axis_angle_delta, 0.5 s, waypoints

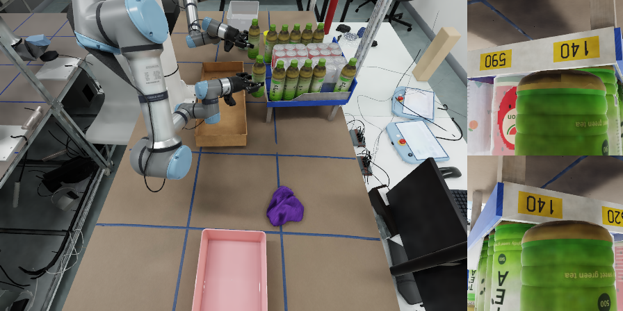R 492 -144 266, 86 48 -18, -49 87 -1, 63. L 470 183 268, 92 -36 -18, 36 93 0, 64. Camera 436 -1129 1015, -5 58 -81, 100 5 -3

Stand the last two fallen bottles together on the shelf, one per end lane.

right position: 5.0 0.4 -0.2; rotation: 0.82 -0.56 -0.10 1.1; gripper: 2.4
left position: 5.0 0.4 -0.6; rotation: -0.53 -0.81 -0.23 1.5; gripper: 2.4
